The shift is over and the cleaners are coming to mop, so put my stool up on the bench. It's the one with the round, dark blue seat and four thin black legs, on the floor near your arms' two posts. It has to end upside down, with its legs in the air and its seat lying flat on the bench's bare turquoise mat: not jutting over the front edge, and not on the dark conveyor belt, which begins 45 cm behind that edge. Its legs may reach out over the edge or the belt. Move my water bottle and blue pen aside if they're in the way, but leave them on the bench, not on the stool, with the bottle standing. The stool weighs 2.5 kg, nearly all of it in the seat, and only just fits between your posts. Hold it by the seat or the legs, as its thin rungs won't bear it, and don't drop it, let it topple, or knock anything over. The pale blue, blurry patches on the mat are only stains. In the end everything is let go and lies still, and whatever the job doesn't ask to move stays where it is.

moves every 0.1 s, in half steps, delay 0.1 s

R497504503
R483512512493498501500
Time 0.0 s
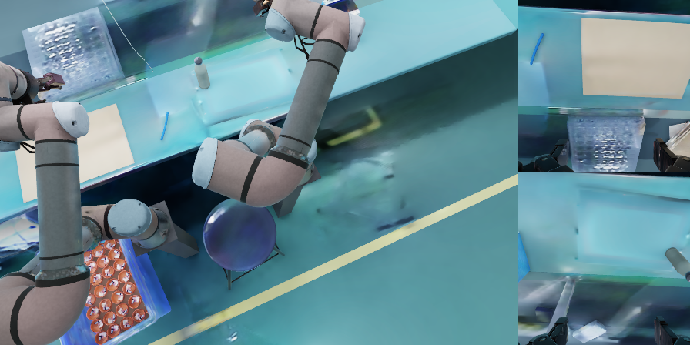C571 R510697455481586547409502460088 L345699383480588544408499460088

R462526525486496502500
R436546539476492505500
R404566551468490503500
R370588560461488500500
R334612561455486493500
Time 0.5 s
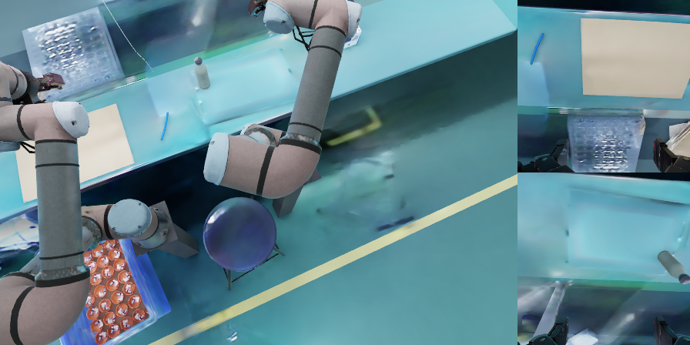C571 R502703460478591537410496456088 L345699383480588544408499460088

R300636554453484487500
R338610538464488488500
R318624523466486483500
R302636507469486477500
R281654489469486473500
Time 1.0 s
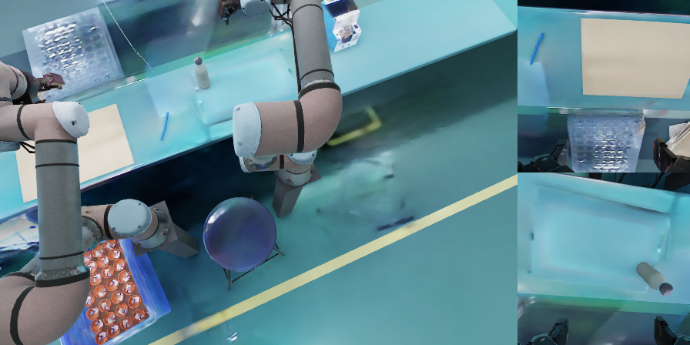C571 R476722467482597515413492451088 L345699383480588544408499460088

R324624486478488477500
R324626471480488476500
R338620460485488476500
R351612455488490477500
R380592459490492482500
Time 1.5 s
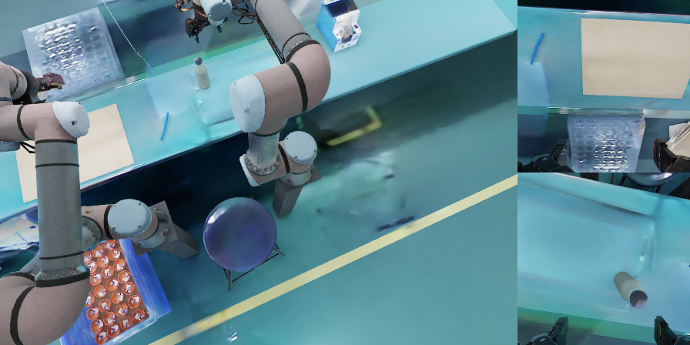C571 R451740464494600503415496447088 L345699383480588544408499460088

R418562472494494489500
R451538482497496492500
R473520492
R486508496
R494504499
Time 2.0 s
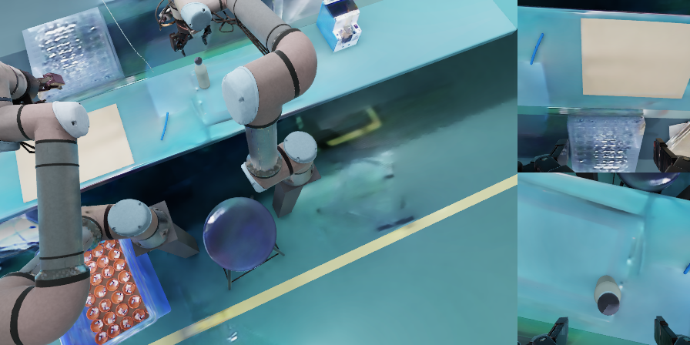C571 R438749459500600499417500444088 L345699383480588544408499460088

hold
hold
hold
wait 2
R502510501502500501477
R504522500502500501477
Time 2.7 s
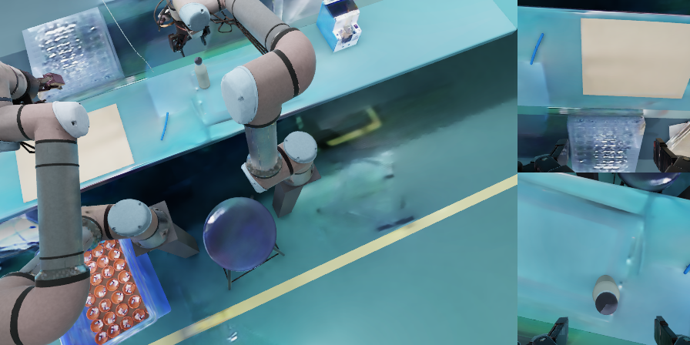C571 R438749459501600500417500444088 L345699383480588544408499460088

R505534498500500500477
R508544497
R509548495500500500484
R509552495
R511552496
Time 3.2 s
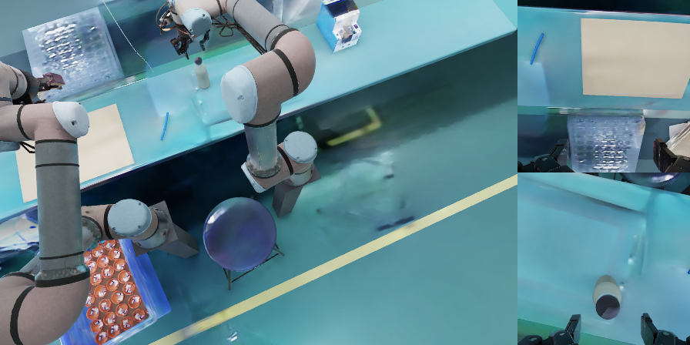C571 R438754459500600500417500444065 L345699383480588544408499460088

R508540497
R505540498
R505542498
R503546497
R503548497
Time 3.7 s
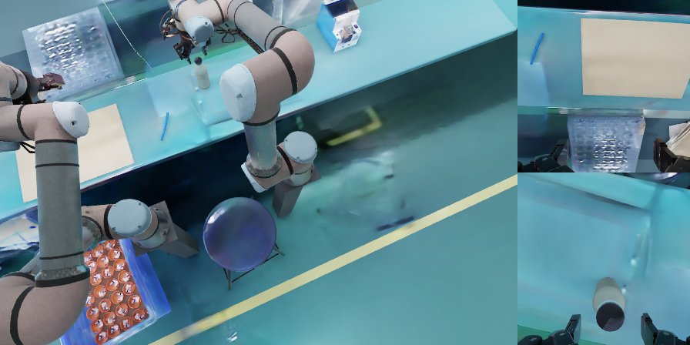C571 R439761459500600501417500444065 L345699383480588544408499460088

R503542499
R503536499
R503530499
R503520499498502499460
R503514499498502499460
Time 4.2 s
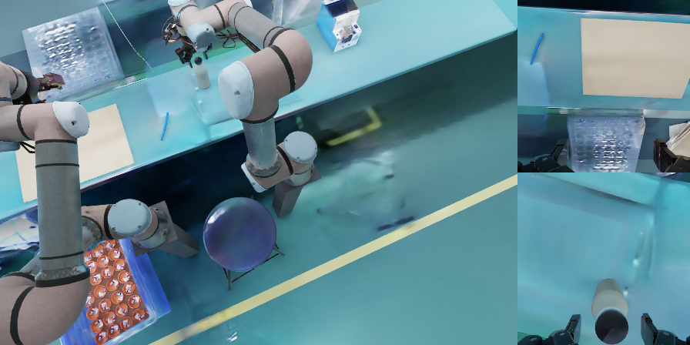C571 R439766459500600501417500444065 L345699383480588544408499460088

R502508496498502499460
R502506496
R502504496500500500460
R502504496500500500460
R501502498500500500469
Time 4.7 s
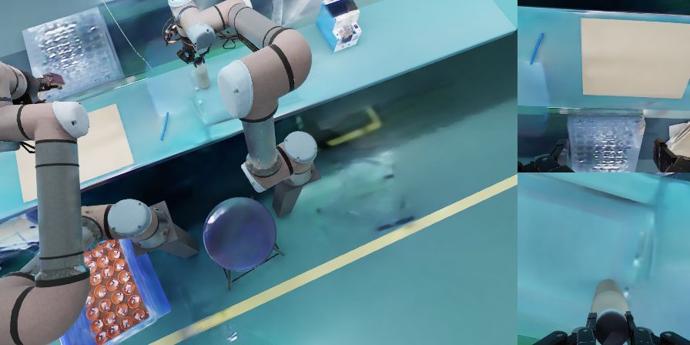C571 R439767459500600500417500445031 L345699383480588544408499460088

R501502498500500500470
R501502498498500499470
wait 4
R501490498
R501478498
R501466498
R500456500
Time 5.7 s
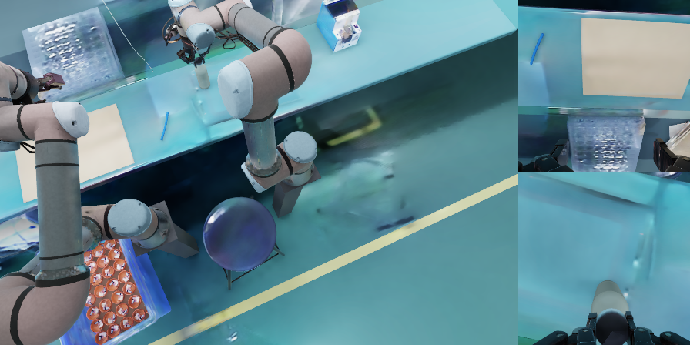C571 R439767459501600499417500445031 L345699383480588544408499460088

R499446502
R499444502
R499448502
R499460502
R499472502
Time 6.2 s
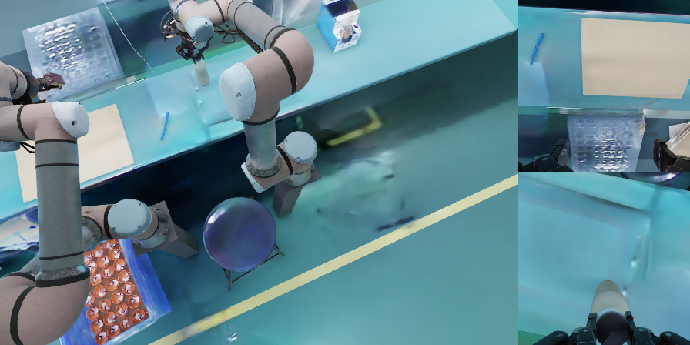C571 R440760459501600499417500445031 L345699383480588544408499460088

R499482502
R499488502
R499492502
R499494502
hold
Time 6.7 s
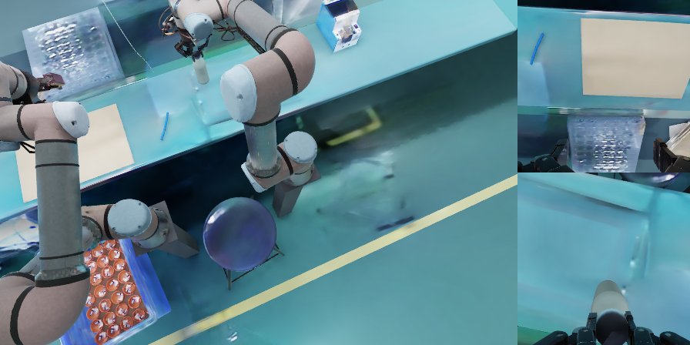C571 R439757459501600500417500445031 L345699383480588544408499460088

hold
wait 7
R512504508
R544504533500506500490
R593506571500512500490
R655508608500520500490
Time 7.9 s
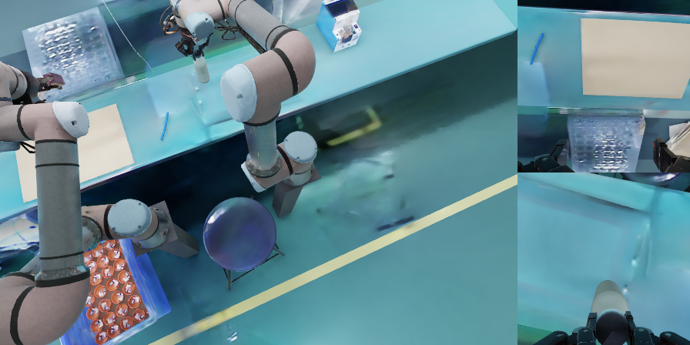C571 R442757461501600500416500446031 L345699383480588544408499460088

R717508636500526500490
R687506611502522501490
R726506616502526501490
R765508609502530501490
R719506584500526500490
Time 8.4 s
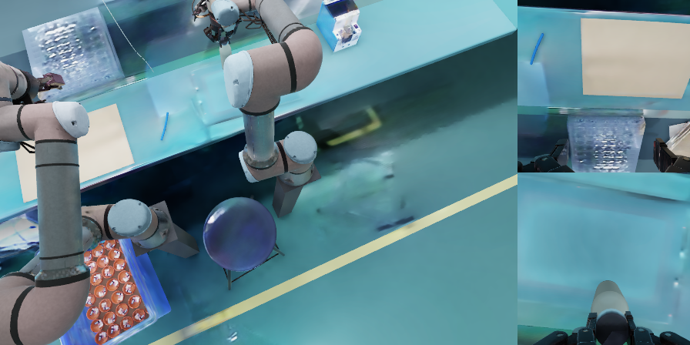C571 R468759478500600500410500455031 L345699383480588544408499460088

R755506576500530500490
R775508561500532500490
R722504543500524500490
R737506530500526500490
R731506514500524500490
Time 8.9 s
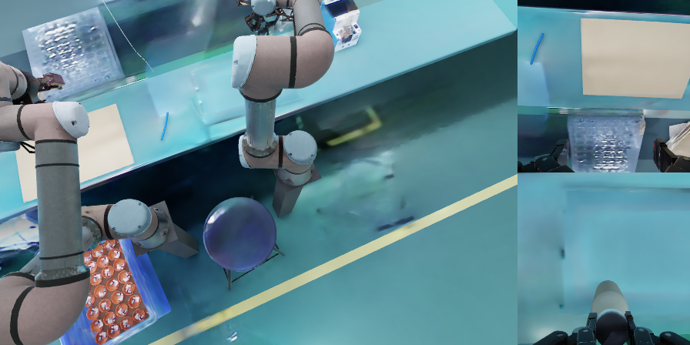C571 R506760490500600500405500470031 L345699383480588544408499460088

R718506504500524500490
R677504497500520500490
R621502495500514500490
R572500495500508500490
R537498497
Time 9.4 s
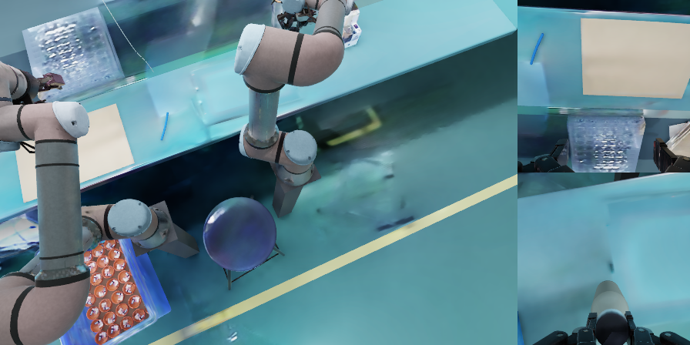C571 R535761491500600500402500480031 L345699383480588544408499460088

R518498499
R507498499
R504498500
hold
hold
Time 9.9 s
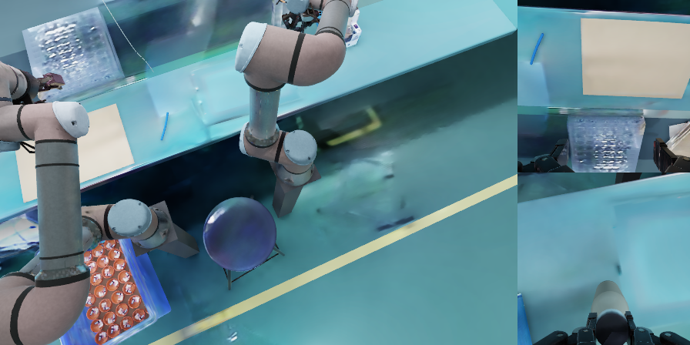C571 R538761491500600500402500481031 L345699383480588544408499460088

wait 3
R498512499
R498524499
R498536499
R498538499
R500534500
R499528502
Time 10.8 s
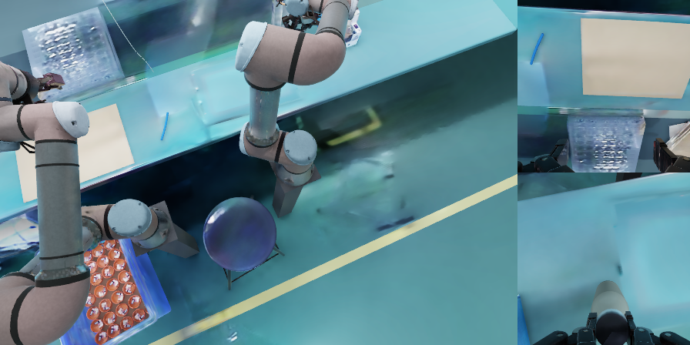C571 R538764490500600500402500481031 L345699383480588544408499460088

R499522502
R500516500
R500512500500500500535
R498508499500500500535
R500506500500500500535
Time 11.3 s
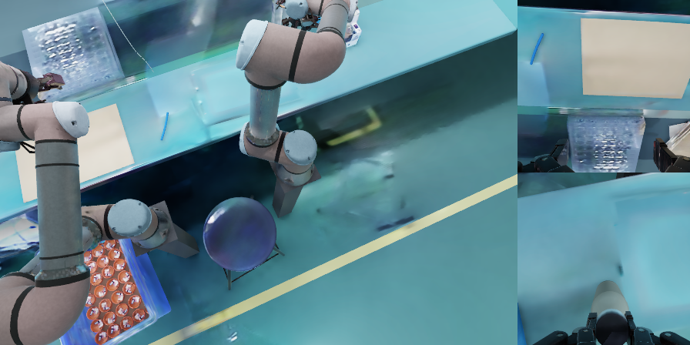C571 R538767490500600500402500481031 L345699383480588544408499460088

R500506500500500500535
R500504500500500500534
R498504499500500500518
hold
hold
